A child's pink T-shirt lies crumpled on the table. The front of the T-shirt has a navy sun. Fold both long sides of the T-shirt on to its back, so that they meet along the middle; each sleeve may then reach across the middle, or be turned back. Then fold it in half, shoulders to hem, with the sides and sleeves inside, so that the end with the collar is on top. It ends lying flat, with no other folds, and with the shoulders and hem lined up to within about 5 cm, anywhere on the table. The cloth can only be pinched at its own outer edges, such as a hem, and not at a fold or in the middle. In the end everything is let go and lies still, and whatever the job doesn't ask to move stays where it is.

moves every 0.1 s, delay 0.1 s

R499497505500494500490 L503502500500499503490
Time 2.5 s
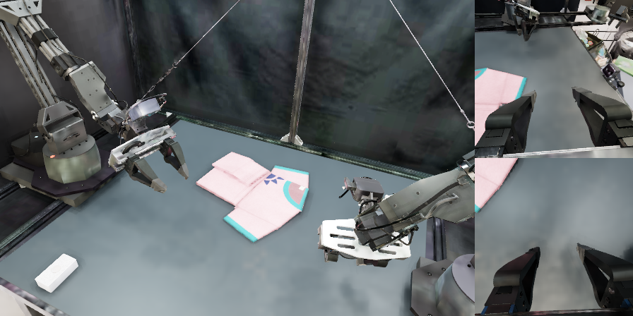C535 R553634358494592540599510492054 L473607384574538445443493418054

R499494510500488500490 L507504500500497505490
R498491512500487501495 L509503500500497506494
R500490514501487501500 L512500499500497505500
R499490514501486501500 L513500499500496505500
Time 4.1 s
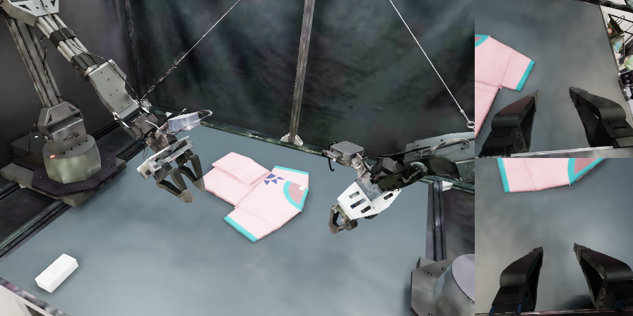C535 R554625373470591528579507560045 L483616385568562460464480409045

R492483518501488504500 L513497498500496503500
R493485518500489504500 L513497497500496503500
R493485519500488504500 L513498497500495504500
R493486518501489503500 L513498497500496504500
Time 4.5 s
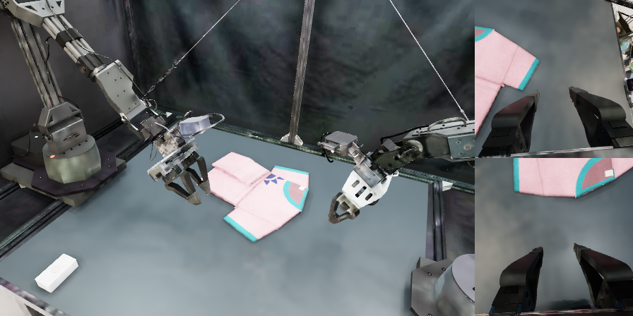C535 R553622377465591522566507575045 L486618386566567465471479406045

R494486518501488503500 L512498497500496504500
R493487519501487503500 L513498497500495504500
R494487519501489503500 L513496497500495503500
R495488520500489503500 L513497497500495503500
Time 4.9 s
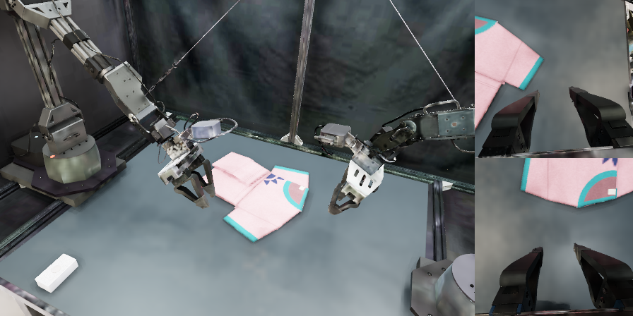C535 R552619382461591515551507586045 L489621386563572470480478405045

R494489520500487503500 L513497497501496503500
R495490521501488503500 L512496497501496502500
R495491521501488503500 L513497496501495502500
R495491521501487503500 L514496497501495502500
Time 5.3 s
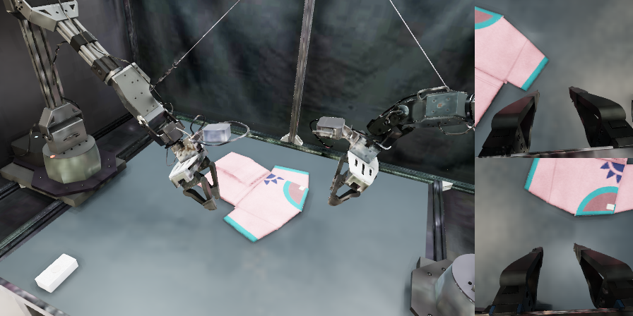C535 R552618387459591508534507594045 L492623386560576475488478403045

R496492521501488503500 L513496496501496501500
R495493522501488503500 L513496497501495501500
R495494521501487503500 L513496496502494501500
R496495520502487502500 L513495497502495501500
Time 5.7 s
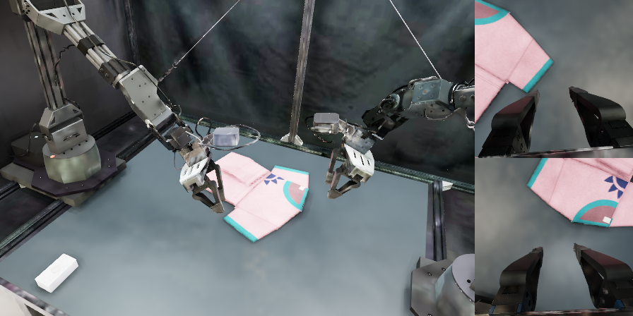C535 R551618392458591500516508598045 L496625387558580482497480402045

R496496521502487502500 L513496496502495501500
R496497522502486502500 L513496497502494500500
R496497520501488503500 L512495497502495500500
R496498520501488503500 L513495496502496500500
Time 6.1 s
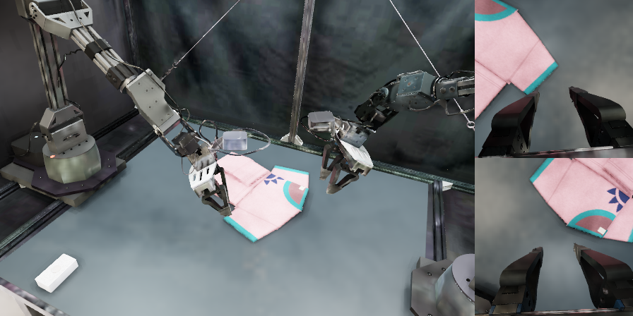C535 R551619397459591492497507600045 L499627387556582489506482402045

R496498521502487503500 L514495496502495499500
R496499520502487502500 L513495497502494499500
R496499520502487502500 L513494497503494499500
R497499520502486502500 L513494496503494499500
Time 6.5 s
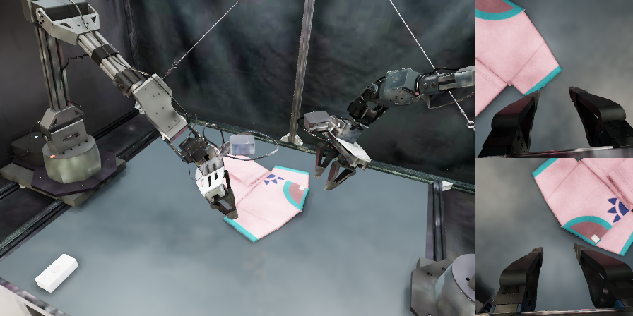C535 R551622402460590485479507598045 L502629387554584496514486402045

R498499519502487502500 L512494496502495498500
R498499519502487502500 L513494497502495498500
R497499520502486502500 L514494497503494498500
R497499519502487502500 L513493497503494498500
